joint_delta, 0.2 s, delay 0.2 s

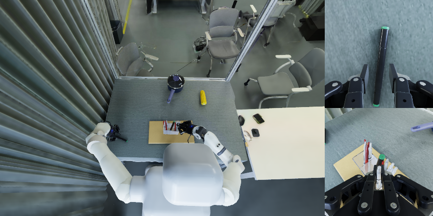R joints -28 -27 45 -98 44 -5 45, 433 -45 175, 48 64 -60, 76 -65 -8, 11. L joints -71 43 -138 -46 -78 -32 37, 373 436 54, -2 -26 -97, -96 26 -5, 33. Camera 2 47 1259, 47 3 -88, 3 -100 -2

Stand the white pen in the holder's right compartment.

R509503507519510489478489 L509469477523480509493501
